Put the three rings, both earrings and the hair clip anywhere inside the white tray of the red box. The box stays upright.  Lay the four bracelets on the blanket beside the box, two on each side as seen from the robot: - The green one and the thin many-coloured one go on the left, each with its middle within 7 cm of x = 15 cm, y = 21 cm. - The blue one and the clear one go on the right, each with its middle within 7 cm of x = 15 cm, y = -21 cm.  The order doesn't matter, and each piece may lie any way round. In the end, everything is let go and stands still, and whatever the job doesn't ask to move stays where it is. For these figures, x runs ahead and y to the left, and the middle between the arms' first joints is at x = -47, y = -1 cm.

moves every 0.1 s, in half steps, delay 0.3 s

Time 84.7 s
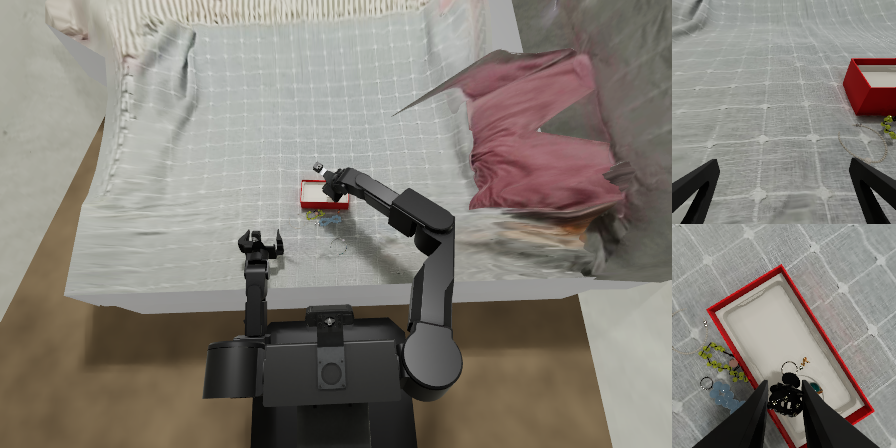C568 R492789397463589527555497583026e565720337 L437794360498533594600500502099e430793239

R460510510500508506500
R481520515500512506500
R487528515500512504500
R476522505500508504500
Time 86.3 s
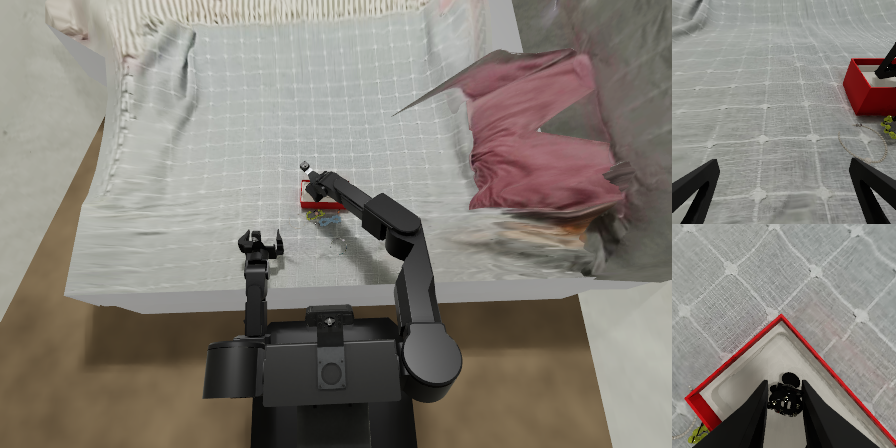C568 R478800403464587534568500573027e547727337 L437794360498533594600500502099e430793239

R494496500
R494496500
R496498500
hold
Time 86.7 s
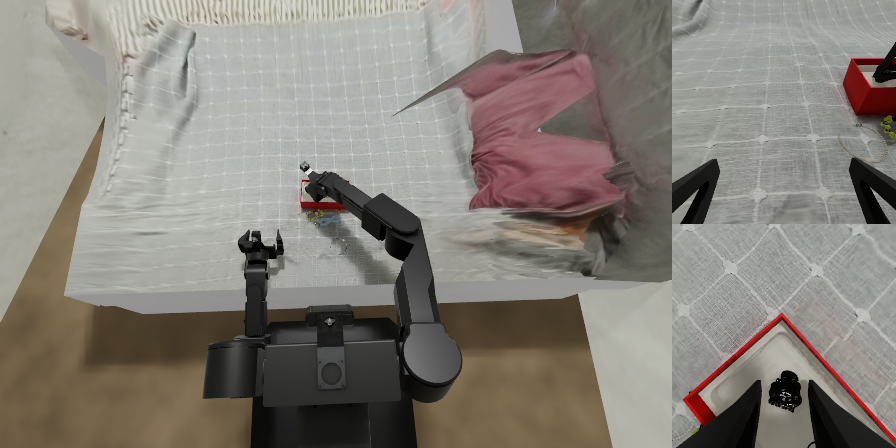C568 R478801403464587534568500573036e546728337 L437794360498533594600500502099e430793239

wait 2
R498460500
R498422500
R507408478500482496500
R530412465498470490500
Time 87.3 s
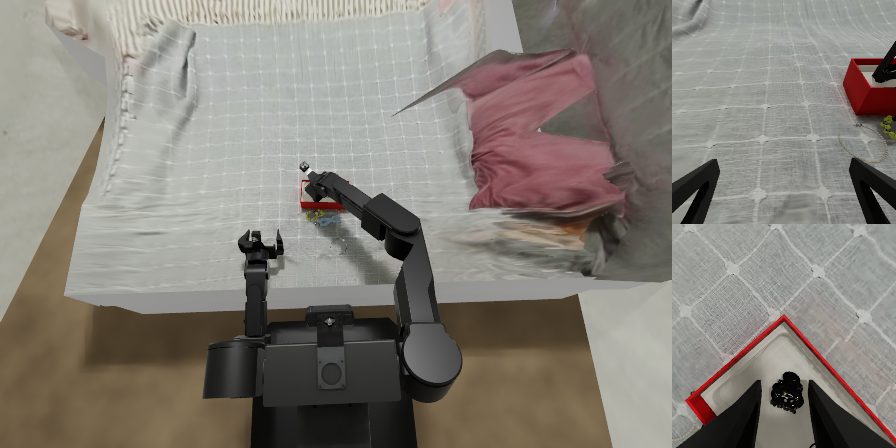C568 R477801403464587534568500573036e547727337 L437794360498533594600500502099e430793239

R548452450495468484509
R547480438495470484509
R530492449496476490505
R530500449496476490505
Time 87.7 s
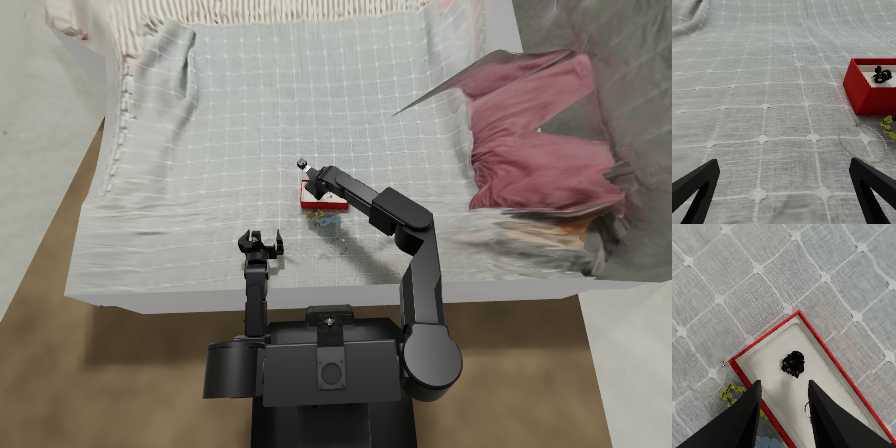C568 R480788398466590527558498581038e554721339 L437794360498533594600500502099e430793239

R540504448495472484500
R538504458497478486500
R535514470499482488500
R531524469497478488500
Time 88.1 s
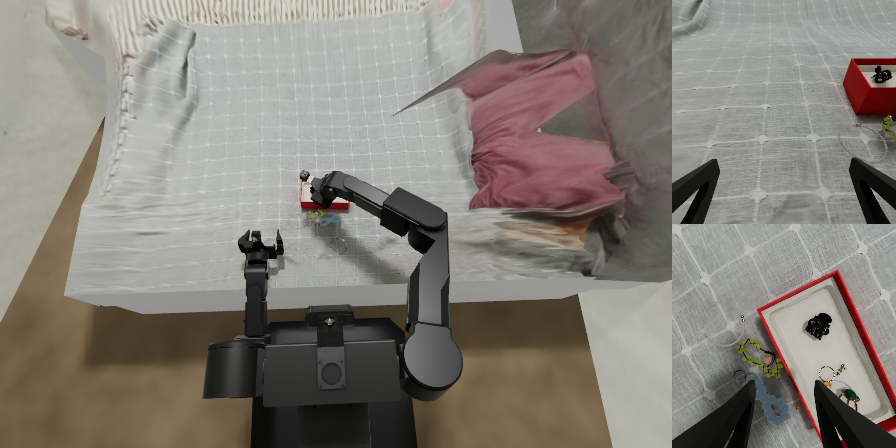C568 R485789386469594516543498590047e562718338 L437794360498533594600500502099e430793239

R533528469497478486500
R529518485498490490500
R524520493498492492500
R520522495498490492500
